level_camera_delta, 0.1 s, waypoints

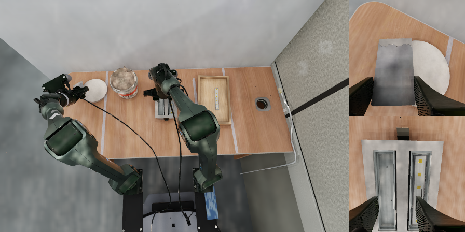R -40 782 352, 0 100 0, 100 0 4, 44. L -438 785 379, -3 82 57, 89 -24 38, 49. Camera 850, 1 94 33, 100 -1 0

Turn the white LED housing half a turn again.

R500501502498500500501 L437523516500523531459
